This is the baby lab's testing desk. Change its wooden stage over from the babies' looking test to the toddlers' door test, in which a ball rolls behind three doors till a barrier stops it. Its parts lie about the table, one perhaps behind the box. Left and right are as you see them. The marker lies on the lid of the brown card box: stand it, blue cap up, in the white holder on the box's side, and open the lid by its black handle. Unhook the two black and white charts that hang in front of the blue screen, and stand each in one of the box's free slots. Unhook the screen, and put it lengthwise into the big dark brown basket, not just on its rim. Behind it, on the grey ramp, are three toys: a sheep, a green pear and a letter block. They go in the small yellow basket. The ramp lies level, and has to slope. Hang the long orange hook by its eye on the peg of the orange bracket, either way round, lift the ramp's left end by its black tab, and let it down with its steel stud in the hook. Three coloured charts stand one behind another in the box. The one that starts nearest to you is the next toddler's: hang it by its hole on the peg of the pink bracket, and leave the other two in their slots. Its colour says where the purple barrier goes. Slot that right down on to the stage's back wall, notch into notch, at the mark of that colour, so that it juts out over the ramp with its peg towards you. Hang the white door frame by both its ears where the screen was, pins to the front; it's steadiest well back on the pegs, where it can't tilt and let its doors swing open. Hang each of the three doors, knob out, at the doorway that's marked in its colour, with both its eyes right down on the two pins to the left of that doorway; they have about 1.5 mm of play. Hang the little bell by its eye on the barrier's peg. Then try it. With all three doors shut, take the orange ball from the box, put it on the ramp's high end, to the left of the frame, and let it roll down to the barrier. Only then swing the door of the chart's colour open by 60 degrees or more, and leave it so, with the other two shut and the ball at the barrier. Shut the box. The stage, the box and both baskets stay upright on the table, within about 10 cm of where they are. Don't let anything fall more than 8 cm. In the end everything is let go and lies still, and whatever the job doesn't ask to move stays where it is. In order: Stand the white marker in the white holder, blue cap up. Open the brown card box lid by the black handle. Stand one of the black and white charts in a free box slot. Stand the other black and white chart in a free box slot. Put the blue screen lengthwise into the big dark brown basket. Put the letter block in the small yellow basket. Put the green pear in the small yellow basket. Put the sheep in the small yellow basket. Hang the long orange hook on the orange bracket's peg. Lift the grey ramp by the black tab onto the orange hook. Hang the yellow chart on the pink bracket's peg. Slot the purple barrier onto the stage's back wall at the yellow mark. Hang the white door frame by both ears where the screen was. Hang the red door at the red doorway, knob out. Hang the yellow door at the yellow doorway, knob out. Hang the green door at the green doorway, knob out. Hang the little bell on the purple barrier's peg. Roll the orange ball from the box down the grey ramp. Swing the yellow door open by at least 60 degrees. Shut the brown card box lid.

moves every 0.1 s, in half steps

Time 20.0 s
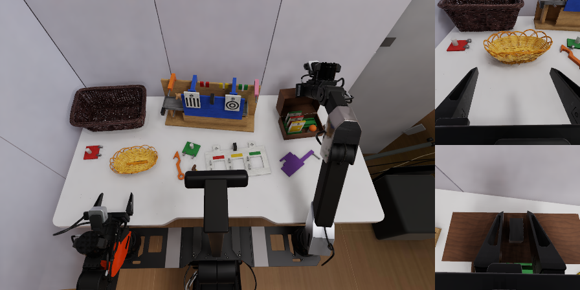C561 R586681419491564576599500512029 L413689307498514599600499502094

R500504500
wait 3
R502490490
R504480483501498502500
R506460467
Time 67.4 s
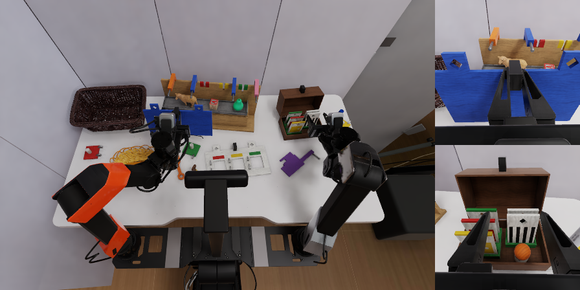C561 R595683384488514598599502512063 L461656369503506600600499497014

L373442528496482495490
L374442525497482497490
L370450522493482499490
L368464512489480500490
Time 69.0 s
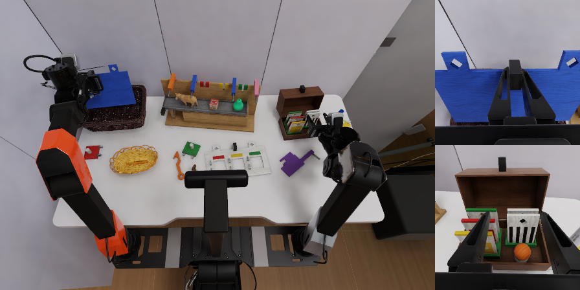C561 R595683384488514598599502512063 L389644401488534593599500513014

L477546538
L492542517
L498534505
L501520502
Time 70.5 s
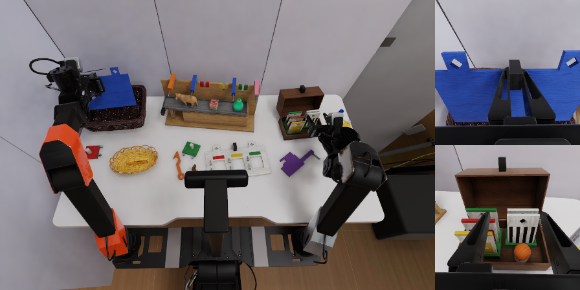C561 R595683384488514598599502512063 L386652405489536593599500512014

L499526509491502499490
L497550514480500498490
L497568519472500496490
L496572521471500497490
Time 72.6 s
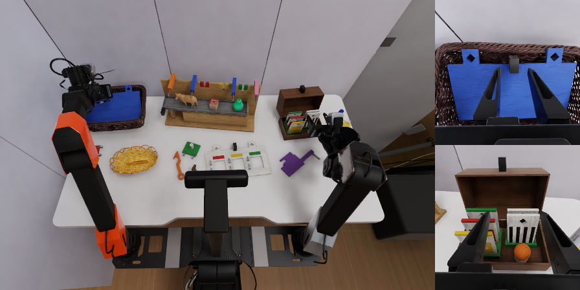C561 R595683384488514598599502512063 L385675412491563577599500511034

hold
L498488490
L497474482
L501456471
L502444464
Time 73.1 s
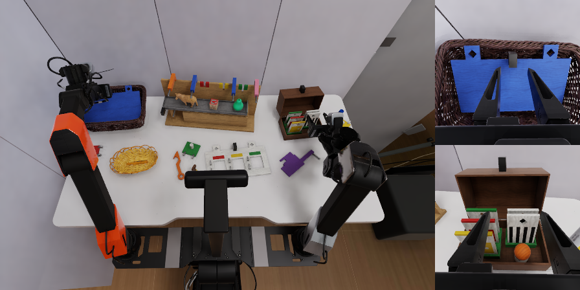C561 R595683384488514598599502512063 L386671408491564576599500511034

L512450467504500500537
L521464474507500501537
L550482470512500502523
L578490465514502503505
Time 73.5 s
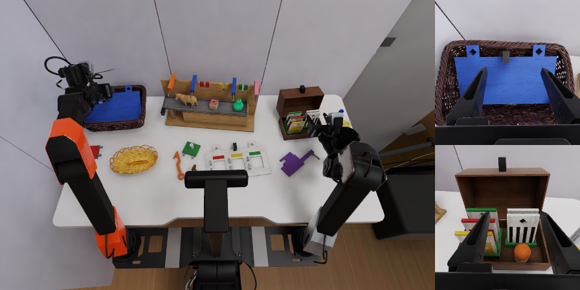C561 R595683384488514598599502512063 L392665403490559580599501512070

L607486450519508505500
L618478441525510507500
L625484432525512502500
L626488429523512499500
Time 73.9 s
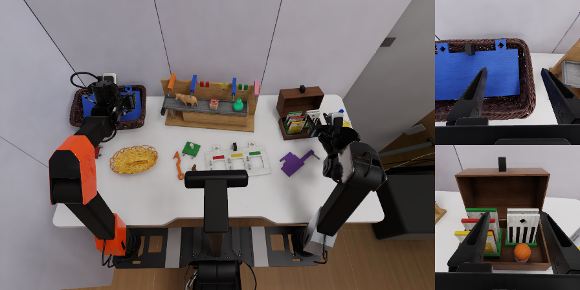C561 R595683384488514598599502512063 L415663393493545589600503506070

L624498428521514498500
L624502428522516495500
L619510428519518494500
L620514430519520494500
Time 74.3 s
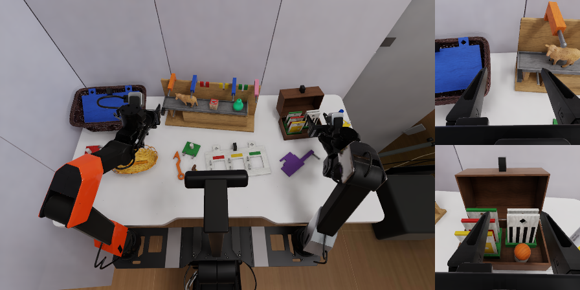C561 R595683384488514598599502512063 L440663380504531595600500496070

L622518433518522497500
L625524436516524497500
L619522443519524499500
L618522450519522503500
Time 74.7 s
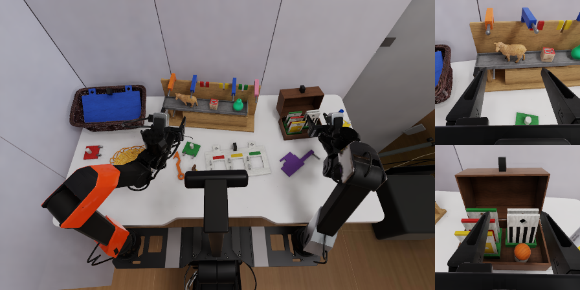C561 R595683384488514598599502512063 L464663368519515597598499481070

L597524463513518501500
L584520473513516499500
L553518486508508499500
L538520493503506501500
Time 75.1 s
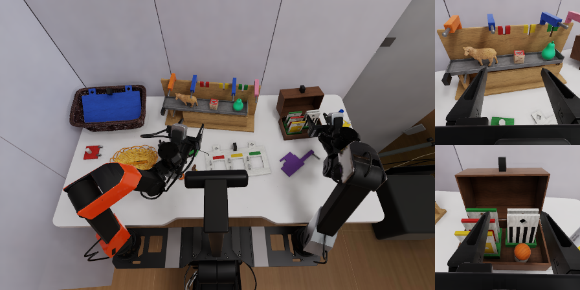C561 R595683384488514598599502512063 L478664363528505596596499472070

L516516497
L506510500
L501506502
L501506502
L501506502
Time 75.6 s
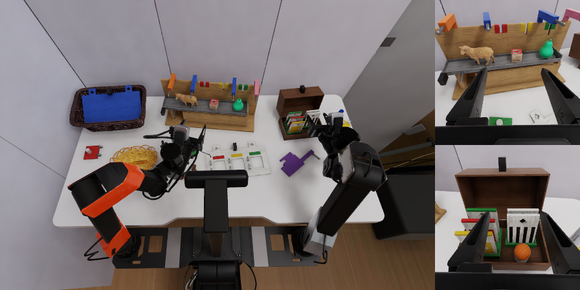C561 R595683384488514598599502512063 L479665362528505596596500472070

L501506502
L500504500
hold
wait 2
L506504508498500501500
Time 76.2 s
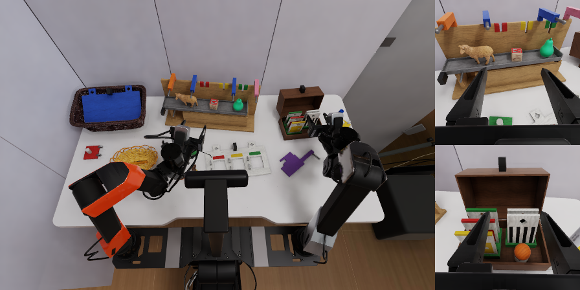C561 R595683384488514598599502512063 L479666363528506596596500472070

L510506518496500500500
L523518534490500502500
L531526548486500504500
L541540565481500506500
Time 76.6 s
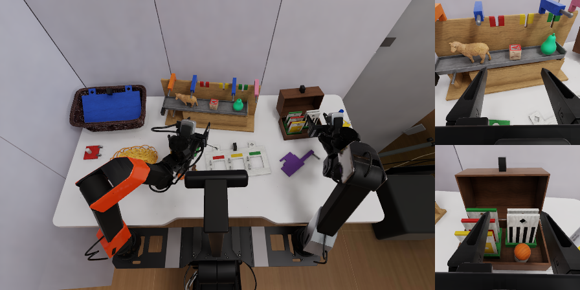C561 R595683384488514598599502512063 L484670369528514595596500472070

L545550576477500508500
L537550573478498505500
L529548564480498504500
L523536553488500503500
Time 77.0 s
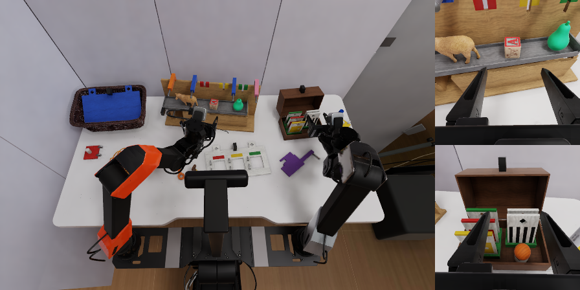C561 R595683384488514598599502512063 L490678381526527593596500472070

L518524549
L514516538
L510514528
L504508516
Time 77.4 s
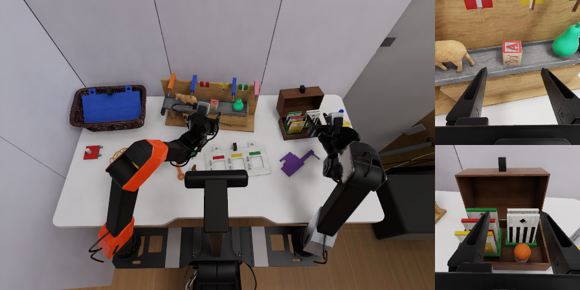C561 R595683384488514598599502512063 L492681388526529592596500473070

L500502506
hold
hold
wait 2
L503502512498502501492
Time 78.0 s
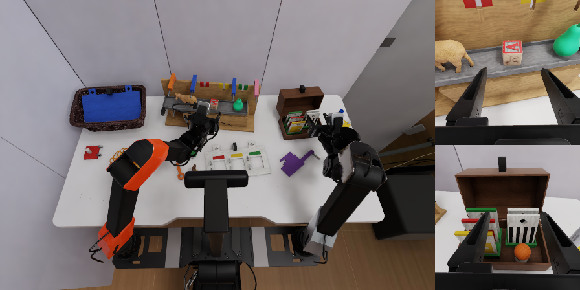C561 R595683384488514598599502512063 L493682389527529592596500472068

L505506522498502501492
L507514538500502500484
L513522547498504501484
L513526547499502503487
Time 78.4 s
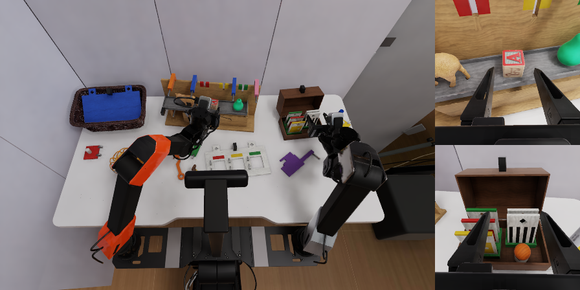C561 R595683384488514598599502512063 L494683396529529591595500470049

L513524542499500503494
L511520532
L509516527
L504510516
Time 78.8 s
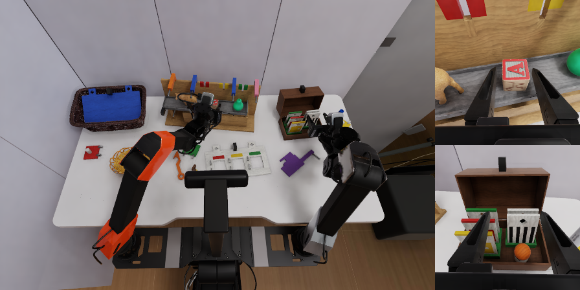C561 R595683384488514598599502512063 L496685402528530591595500470045

L502506506
L500504500500500500492
L500502500500500500492
L500502500500500500484
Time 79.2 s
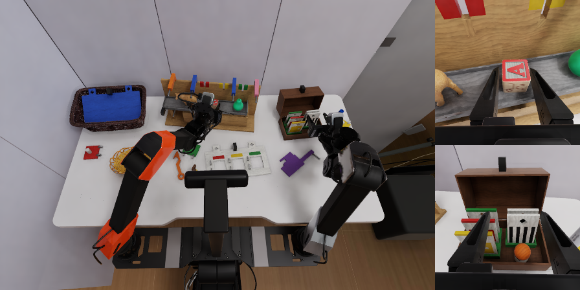C561 R595683384488514598599502512063 L496686402528530591595500470035

L502502499500500500484
L502502499500500500484
L500502500500500500484
L500502500500500500492
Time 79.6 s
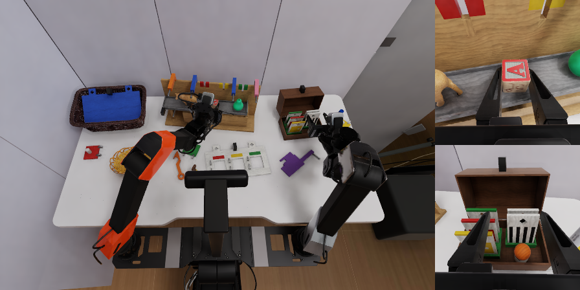C561 R595683384488514598599502512063 L496686402528530591595500470030

L500500500500500500492
L503484497500500500492
L503470492
L498468486
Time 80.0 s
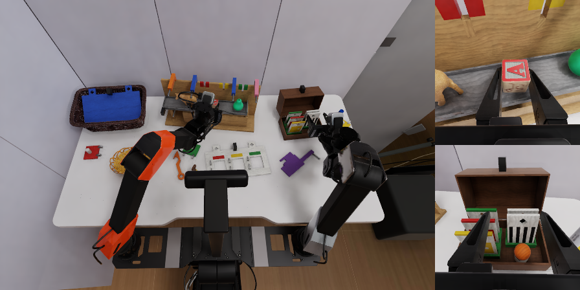C561 R595683384488514598599502512063 L496685402528531591595501470030

L499464481
L495470457
L493480433
L492482421
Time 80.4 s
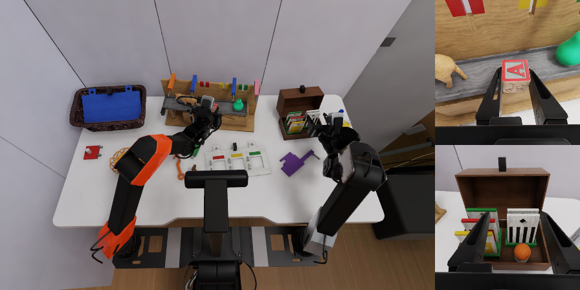C561 R595683384488514598599502512063 L496683393528531591595501470030

L492478421
L490478441
L494480459
L496484480
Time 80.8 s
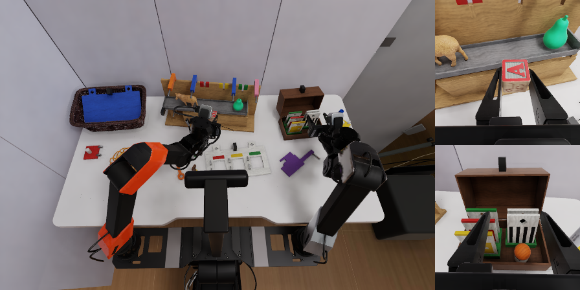C561 R595683384488514598599502512063 L494681383528531591595501470030

L499488492
L499490498
L499492498
L499492498
L499494498
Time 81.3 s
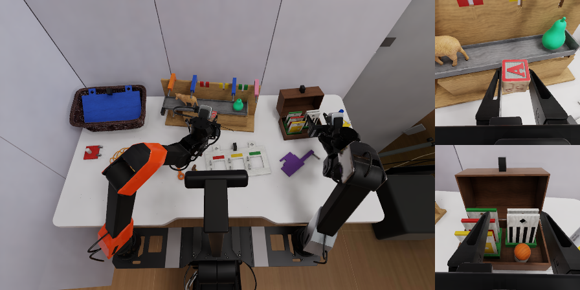C561 R595683384488514598599502512063 L494680383528530591595501470030

L499496498
hold
hold
hold
L491498499496500500490
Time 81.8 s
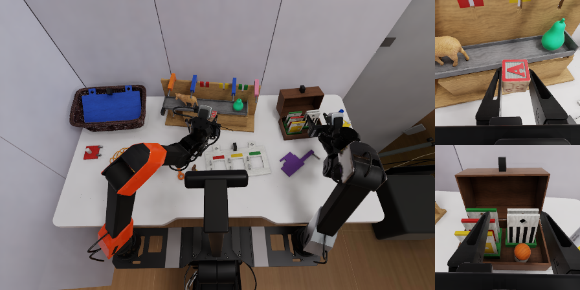C561 R595683384488514598599502512063 L494680382528530591595500470030

L481498497492498501490
L460498489483498505490
L442498481473496507490
L414490471466494506490
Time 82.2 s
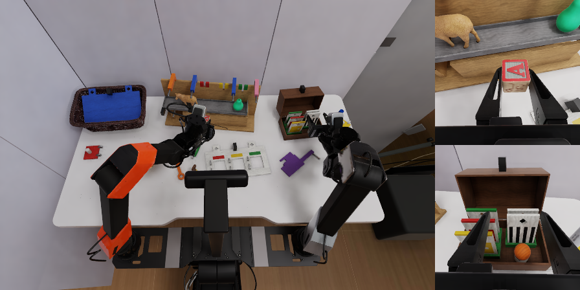C561 R595683384488514598599502512063 L486683378525547585596500472030

L398482465461492506490
L380480464461490506490
L377480461463492505490
L374486460466490506490
